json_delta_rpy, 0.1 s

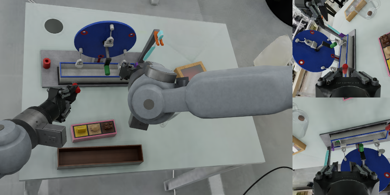R 573 -41 193, 67 -12 -73, 20 98 3, 31. L 536 103 117, 68 -54 -49, -64 -11 -76, 16. Camera 161 195 880, 40 -33 -86, -13 -94 31

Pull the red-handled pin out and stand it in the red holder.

{"right": {"position": {"x": -0.8, "y": 13.5, "z": -15.4}, "rotation": {"roll": -0.8, "pitch": -0.9, "yaw": 3.9}, "grip": 0.29}, "left": {"position": {"x": 4.8, "y": 11.0, "z": 0.2}, "rotation": {"roll": -1.8, "pitch": 6.4, "yaw": 0.9}, "grip": 0.00}}
